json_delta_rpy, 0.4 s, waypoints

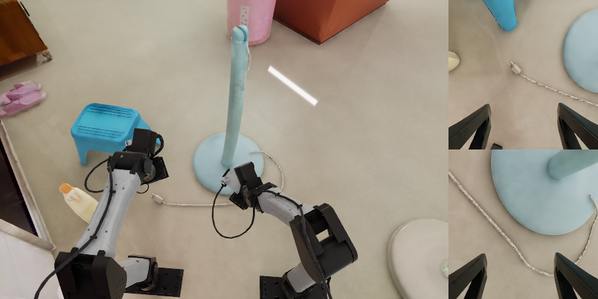R 320 -52 165, 46 20 -86, 79 -53 31, 65. L 284 252 313, 37 16 -91, 44 -90 3, 68. Camera -101 -10 1056, 56 3 -83, 7 -100 1

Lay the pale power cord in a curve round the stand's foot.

{"right": {"position": {"x": -2.3, "y": -39.1, "z": 54.5}, "rotation": {"roll": 5.0, "pitch": 6.4, "yaw": -12.8}, "grip": 0.84}, "left": {"position": {"x": 11.3, "y": -1.1, "z": -48.3}, "rotation": {"roll": 0.5, "pitch": -0.8, "yaw": 16.2}, "grip": 0.56}}
